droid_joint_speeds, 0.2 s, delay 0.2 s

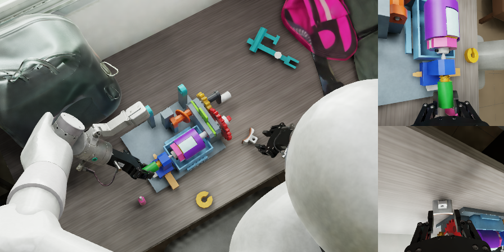R joints 51 60 -117 -120 -102 -6 43, 254 -153 57, 45 24 -86, -48 88 0, 35. L joints -73 32 125 -58 -60 9 -64, 339 151 74, -41 -49 -77, -87 -5 50, 24. Camera 52 198 1220, 27 -16 -95, -51 -86 0

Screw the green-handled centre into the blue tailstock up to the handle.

[0.00, 0.00, 0.00, 0.00, 0.00, 0.00, 0.00, 0.50, -0.23, 0.48, 0.02, -1.01, 0.25, 0.04, 0.97, 1.00]
